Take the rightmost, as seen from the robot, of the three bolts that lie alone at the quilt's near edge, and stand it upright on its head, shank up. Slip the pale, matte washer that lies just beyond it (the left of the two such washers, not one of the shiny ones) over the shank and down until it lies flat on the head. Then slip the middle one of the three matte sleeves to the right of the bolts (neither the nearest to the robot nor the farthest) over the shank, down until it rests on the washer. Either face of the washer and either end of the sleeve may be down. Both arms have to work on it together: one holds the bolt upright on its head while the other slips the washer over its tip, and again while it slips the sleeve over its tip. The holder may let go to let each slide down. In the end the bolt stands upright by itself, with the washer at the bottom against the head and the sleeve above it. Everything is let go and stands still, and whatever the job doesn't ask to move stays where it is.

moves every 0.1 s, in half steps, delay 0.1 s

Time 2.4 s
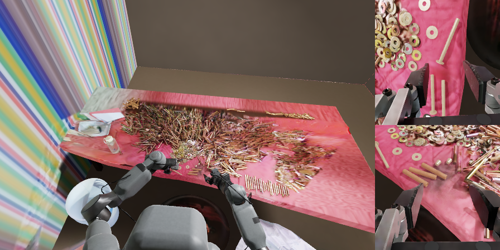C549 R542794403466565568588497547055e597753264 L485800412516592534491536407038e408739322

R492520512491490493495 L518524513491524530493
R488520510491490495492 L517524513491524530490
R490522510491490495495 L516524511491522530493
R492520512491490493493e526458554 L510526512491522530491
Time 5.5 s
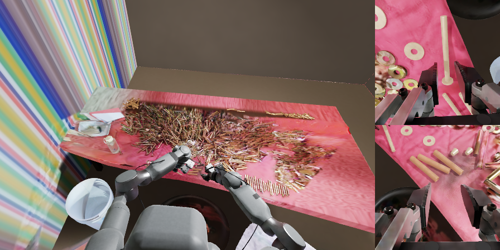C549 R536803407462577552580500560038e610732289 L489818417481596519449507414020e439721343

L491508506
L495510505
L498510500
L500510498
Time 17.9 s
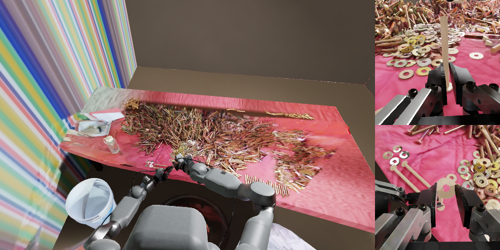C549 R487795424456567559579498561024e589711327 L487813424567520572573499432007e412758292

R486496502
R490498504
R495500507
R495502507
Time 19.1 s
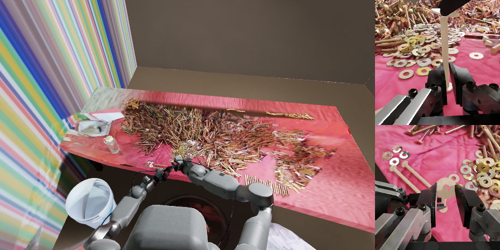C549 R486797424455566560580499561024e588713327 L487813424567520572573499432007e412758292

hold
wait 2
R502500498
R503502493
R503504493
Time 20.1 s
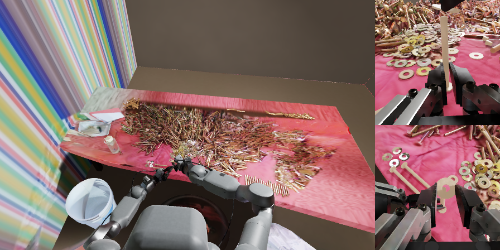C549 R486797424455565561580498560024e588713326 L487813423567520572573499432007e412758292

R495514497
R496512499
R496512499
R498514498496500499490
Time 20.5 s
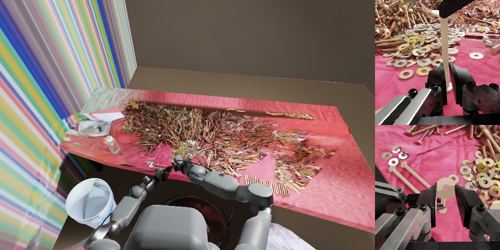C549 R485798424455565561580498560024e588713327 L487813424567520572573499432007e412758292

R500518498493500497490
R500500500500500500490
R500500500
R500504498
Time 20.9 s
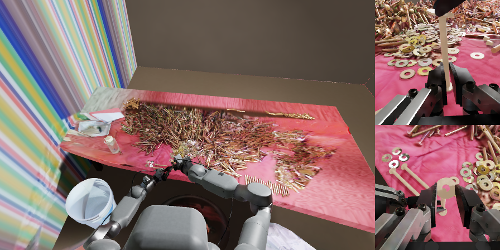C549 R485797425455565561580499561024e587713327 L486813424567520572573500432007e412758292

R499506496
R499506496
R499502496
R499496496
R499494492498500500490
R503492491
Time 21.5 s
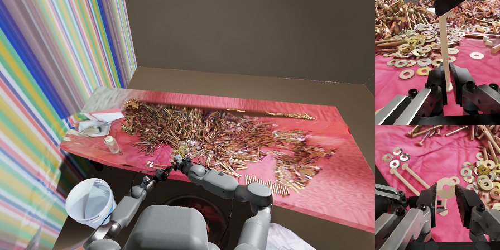C549 R485797424455565561579499561024e587713327 L486813424567520572573500432007e412758292

R503500495
R502508498
R500508498
R500508498
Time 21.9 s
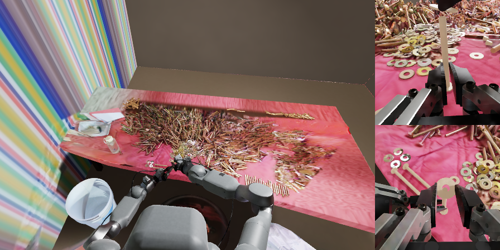C549 R485797424455565561580499560024e588713327 L486813424567520572573500432007e412758292

R498504498
R500504498
R499504496
R499504496
R500504498
hold
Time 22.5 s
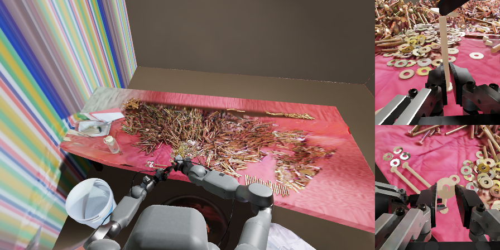C549 R485797424455565561580499560024e588713327 L487813424567520572573500432007e412758292

hold
hold
R496500501
R494500503
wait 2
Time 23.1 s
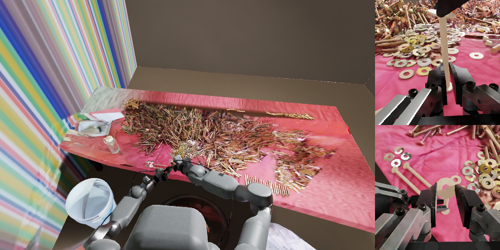C549 R484797424455565561580499561024e587713327 L487813424567520572573500432007e412758292

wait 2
R506500497
R509502494
R507504495
R504506497
R500506498
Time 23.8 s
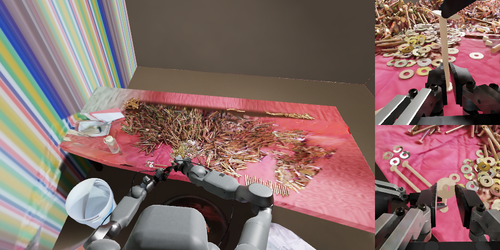C549 R485798423455565561580499560024e588714326 L487813424567520572573500432007e412758292

R500506500
R498506502
R498508502
R500512502495500497490
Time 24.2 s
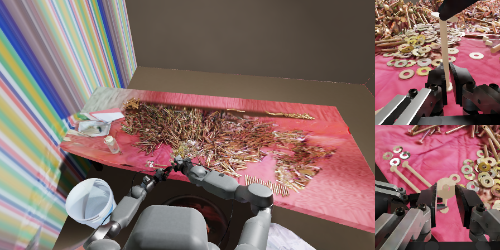C549 R485798424455565561580499560024e587714327 L487813424567520572573500432007e412758292

R500512500493500495490
R498510502493500495490
R498510502493500493490
R500510502493500493490
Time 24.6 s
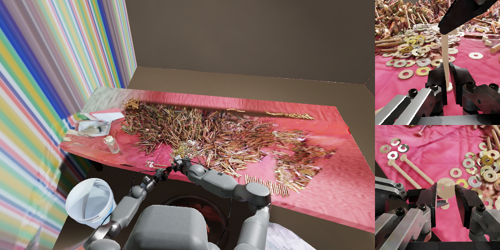C549 R485802423457570557580500560024e585714328 L487813423567520572573500432007e412758292

R498510502493500495490
R500506502
hold
hold
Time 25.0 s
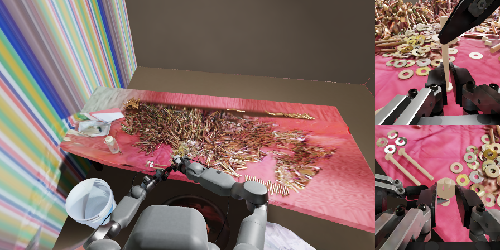C549 R485804423459573555580500560024e583713329 L487813423567520572573500432007e412758292

hold
R500498500500498500514
R500500500502500500514
R507498491499496496512
R515496479496490490500
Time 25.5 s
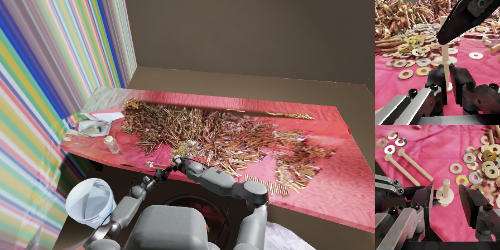C549 R485804423459573554579499561034e584712329 L487813423567520572573500432007e412758292

R523492482498486488500 L500500500500500500531
R524490484498486488500 L500500500500500500531
R532498486497482482500 L500500500500500500524
R537502492496478478500 L500500500500500500507
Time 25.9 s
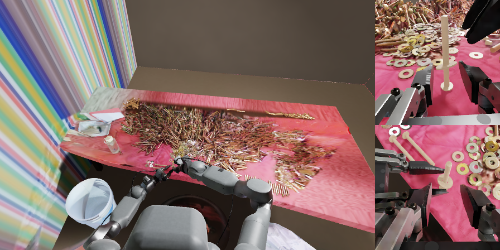C549 R489803418460578548572495569036e586707330 L487813423567520572573499432033e412758292

R545502502494478479496e490438522
R546506506494478477500e480436526
R548506508496476474494 L502498502
R548506506496476476500 L505498505
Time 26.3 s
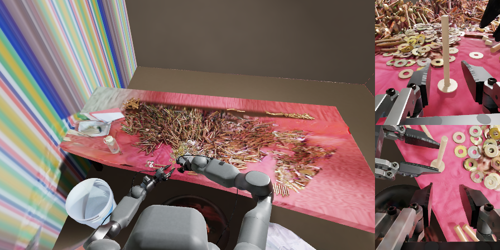C549 R497804417466586537558488581033e584697334 L487813423567520572573499432036e412758292

R550506508496478476495 L507496507500502502500
R550506508496478476500 L508494509
R545508504496476476495e461456519 L507494505500502502488
R548508506496476476500e458460517 L504498501500502500489
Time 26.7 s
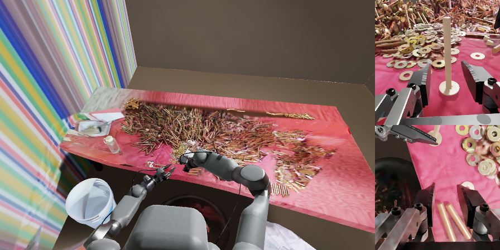C549 R506806416475593528540484590028e578689337 L487813424567521571573500432034e412758293

R550506508496476476495 L504496499500502500480
R550506508496478476500 L502496502500500500486
R548508506496478476495 L502496502500500500479
R541506505494476477500 L500498502500500500485
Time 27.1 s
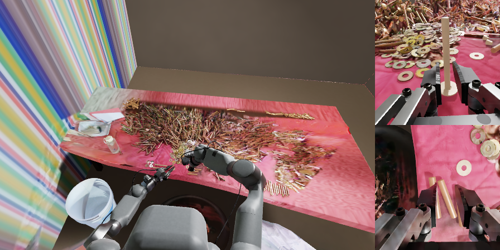C549 R515808416486597520521483596023e570684340 L487813424567521571573500431011e413758293

R539510505494476477500 L500498500500500500494
R534512508496480478500 L500498500500500500495
R523510506498488486500 L500500500500500500495
R511512504499492492500e496522501
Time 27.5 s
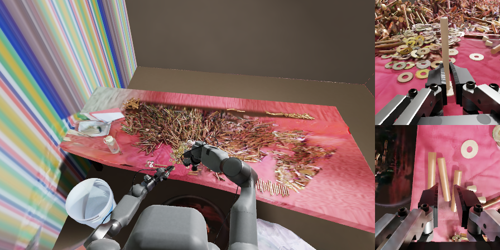C549 R521810416498599515503485599021e562683342 L488813424567521571573500431007e413758293

R508518501499492494500e500528498
R497522496497496496500
R502518498497494494500 L500502500
R500516498499494494500
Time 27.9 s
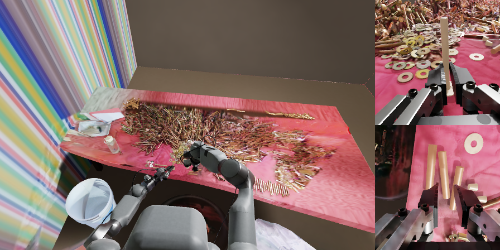C549 R523813417502599514498486599021e560686343 L488813424567521571573500431007e413758293

R506518499499494494500
R504516499499496496500e500526498
R502510500e506520497
R497504496
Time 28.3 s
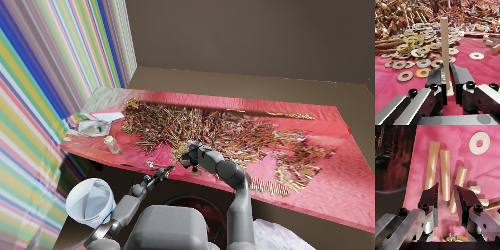C549 R523815417505599514493487599021e558689343 L488813424567521571573500431007e413758293

hold
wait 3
R500508500500494500500
R502512502500490500500
R504514501500490498500
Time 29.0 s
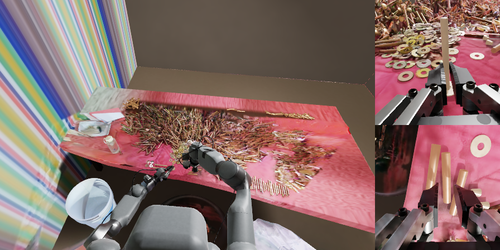C549 R523816417504599514491487599021e559690342 L487813425567521571573500431007e413758293

R502514502
R500516502e503528495
R502516500e509530494
R498514498
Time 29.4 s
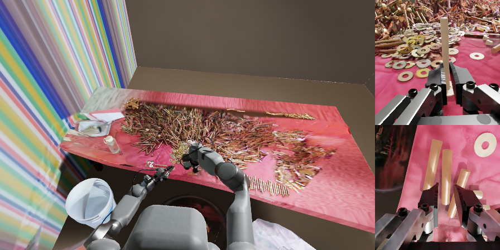C549 R524819417505599514487487598021e558693342 L488813425567521571573500431007e413758293

R500510500
R500508502
R498508500
R498508500
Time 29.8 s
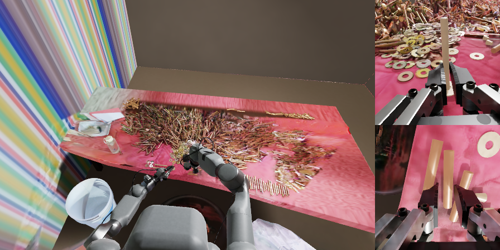C549 R524820417504599514488487598021e559696342 L488813425567521571573500431007e413758293

R500500500
R500500500
hold
hold
R500502500500500500480
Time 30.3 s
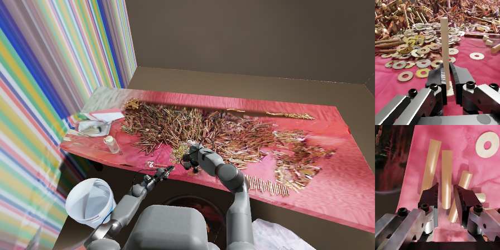C549 R524820418504599514488487598020e558696342 L488813424567521571573500431007e413758293

R500504500500500500480
R500502500500500500489
R498502498500500500490
R500502498500500500490
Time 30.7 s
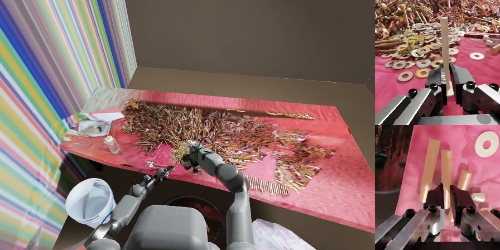C549 R524820418504599514488487598011e558696342 L488813425567521571573500431007e413758293

R500502498500500500490e508510497
Re508510497
R497502496
hold
hold
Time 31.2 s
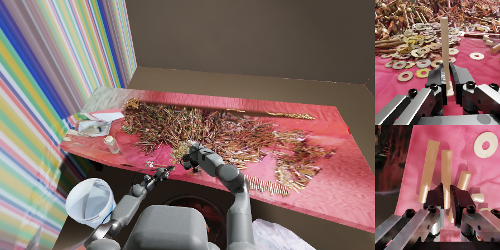C549 R524820418504599514488486598011e559697341 L488813425567521571573500431007e413758293

hold
R499480496501502506490
R499460492504504511490
R494448499507506517490
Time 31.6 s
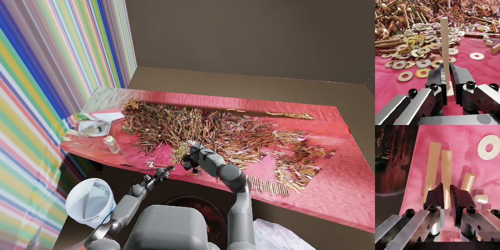C549 R524819416502599514490486599011e562696341 L488813425567521571573500431007e413758293

R481448505510508523490
R472460505513510528490e581502474
R472468503514510532490e584518467
R468476501512510534490
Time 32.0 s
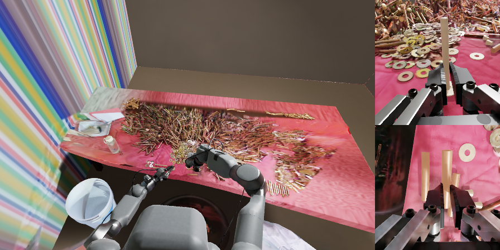C549 R521811417486597522500478598011e577693337 L488813425567521571573500431007e413758293

R464478502512510534490
R465476506514512534490
R470476505514512534490
R470476503512512534490
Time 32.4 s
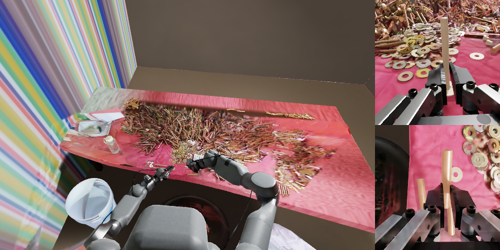C549 R514807418465588532515471595011e590698330 L488813425567521571573500431007e413758293

R470476505512512534490
R471476507514512534490
R473478507514512534490
R475478506514512532490
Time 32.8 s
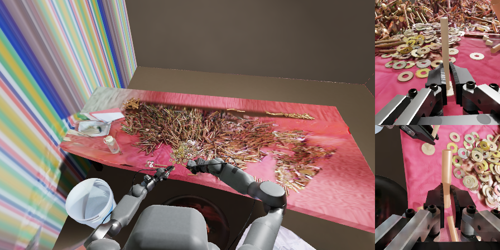C549 R507803419448573544532469590011e598706323 L488813425567521571573500431007e413758293

R475478506514514532490
R475476506514514532490e512556461
R476478504514512532490e506560462
R477476508514512534490
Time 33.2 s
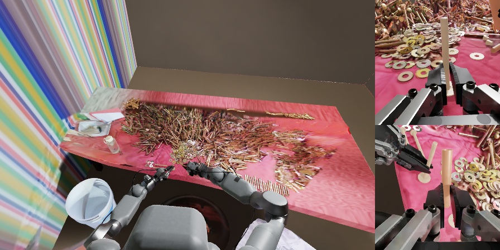C549 R501799419437554555548471583011e600715317 L488813425567521571573500431007e413758293

R479478510514514534490
R480482512514514532490
R475482508514512532490
R477480508514512532490
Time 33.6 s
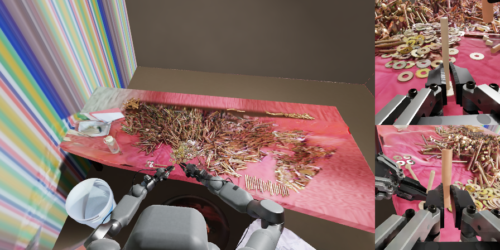C549 R495795420431531565562478575011e598726311 L488813425567521571573500431007e413758293

R481480509513514530490
R479482510513514530490
R477482508514514532490e449566474
R479484508514514532490e440570470
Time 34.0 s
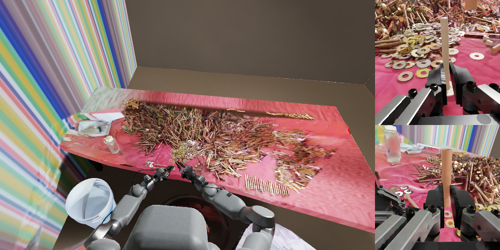C549 R489791421433508574573488568011e590736308 L488813425567521571573500431007e413758293

R483486509512514532490
R492494510510510523490
R497502509509508515490
R506508509505506505490e465532476
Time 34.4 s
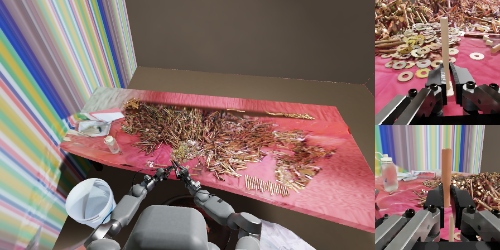C549 R484788421439488579579500561011e578747305 L488813425567521571573500431007e413758293

R505512505e479528471
R514508508
R512508508
R505502505
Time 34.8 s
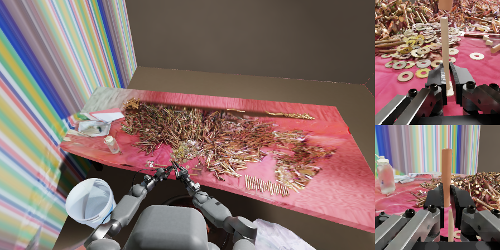C549 R485790422441487580580501560011e573751301 L488813425567521571573500431007e413758293

R505500503e496508490
R505496503e498508490
R507498503
R505496503
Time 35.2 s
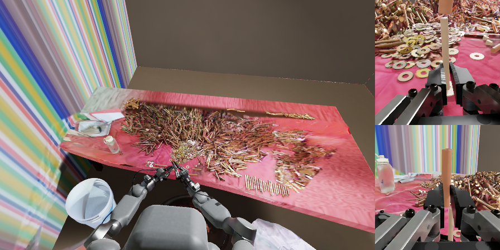C549 R485791422441487580580501560011e572752301 L488813425567521571573500431007e413758293

R505496503
R505498503
R504500501
hold
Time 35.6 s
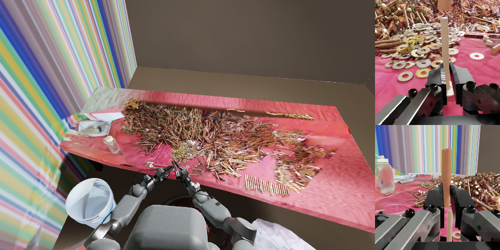C549 R485790422441487579580500560011e572752301 L488813425567521571573500431007e413758293

hold
hold
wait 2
R504500501
R509502503
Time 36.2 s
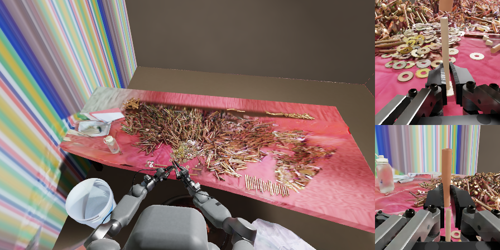C549 R485790422441487579580500560011e572752300 L488813425567521571573500431007e413758293

R509504503
R504506501e489512486
R502506502e485514484
R502508502
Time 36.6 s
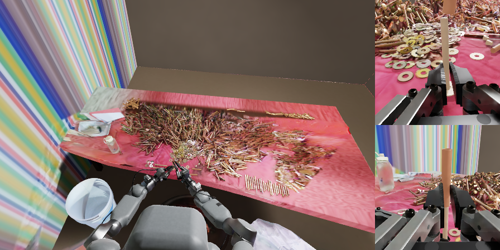C549 R486791422440487579580499560011e572753299 L488813425567521571573500431007e413758293

R500506502
R498504502
R496506503
R497506505e482510491
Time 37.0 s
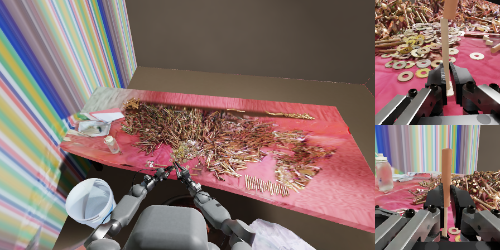C549 R486792422441486579580499560011e570754298 L488813425567521571573500431007e413758293

R497510505495500497490e492510487
R499512506491502495490
R497508505486500490490
R495508505482500487490
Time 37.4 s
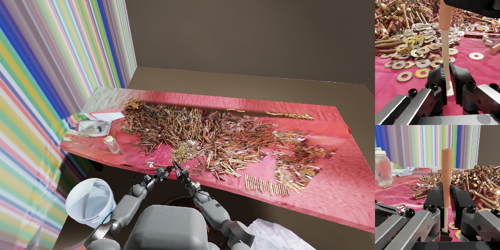C549 R486795424440493580580500560011e570755297 L488813424567521571572500431007e413758293

R494504503486500490490
R494502501490498492490
R494500501493498495490
R496498503e496502499
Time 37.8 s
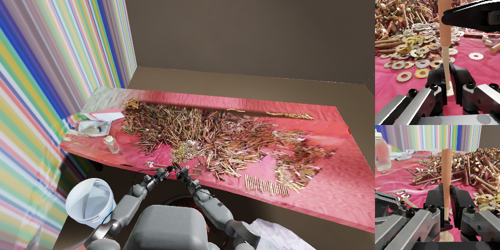C549 R485798424440506580580500560011e575754296 L488813424567521571572500431007e413758293

R496506503
R500512502
R500514500
R498514500
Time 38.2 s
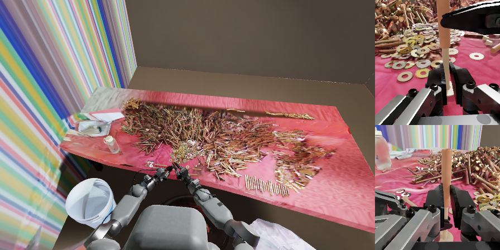C549 R485799424440506580580500560011e574754296 L488813424567521571573500431007e413758293

R498512500
R498508500
hold
hold
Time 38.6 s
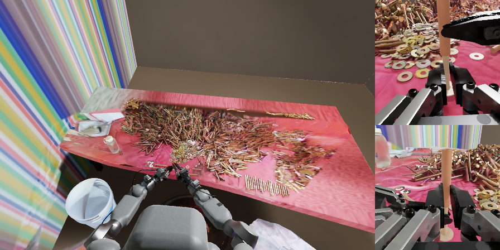C549 R485801424440506580580500560011e573755297 L488813424567521571573500431007e413758293

hold
hold
R498498500500500500520
R498500500500500500520
R500500498500500500516 L500502500500500500525
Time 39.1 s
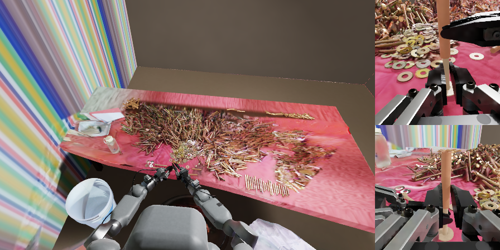C549 R485802424440506580580500560019e572755297 L488813424567521571573500431007e413758293

R500500498500500500505 L500502500500500500525
L500500500500500500519
R504502497 L500498500500500500505
R504502497
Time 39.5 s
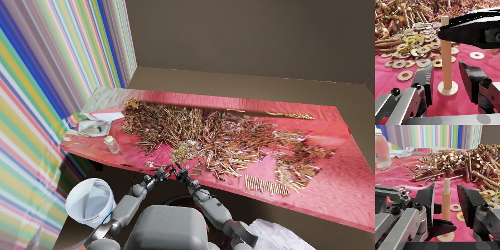C549 R485801424440506580580500560029e573755296 L488813424567521571573500431030e413758293

hold
R513496482 L483494483
R526494465 L470490467
R520498472 L475496474
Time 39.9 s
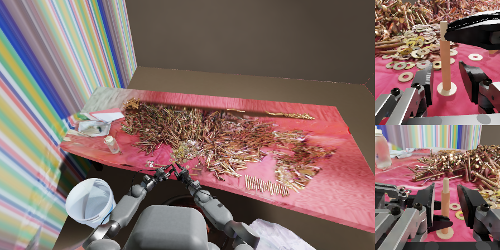C549 R487801422440506580580500560029e576754294 L486812423567521571573500431030e410758291

R520472464 L472470466
R532442448 L460436454
R528456461 L466452467
R502480486 L494482487
